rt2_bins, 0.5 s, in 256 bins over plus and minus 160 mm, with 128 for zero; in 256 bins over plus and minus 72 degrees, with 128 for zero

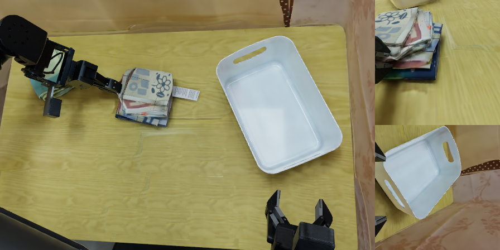R 249 -229 198, 81 13 -58, 15 -99 -1, 72. L 370 286 52, 12 -67 -73, -13 72 -68, 9. Camera 202 -126 871, 16 22 -96, 37 -92 -15

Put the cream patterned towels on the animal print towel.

0 128 128 128 128 128 128 83 127 132 141 127 128 128 171
